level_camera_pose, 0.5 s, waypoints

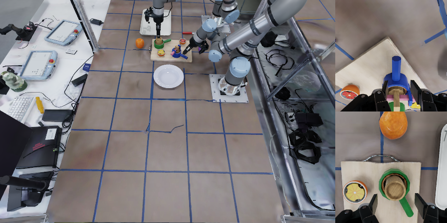R -41 875 1163, 0 100 0, 0 0 100, 67. L 167 902 1013, -36 90 26, -59 0 -81, 41. Camera 1000, 3 88 48, 100 -3 0
R490719541500600500500500600067 L542725503464590526441500419041

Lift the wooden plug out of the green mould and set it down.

R490732541501600500500500600066 L542725503464590526442500419042
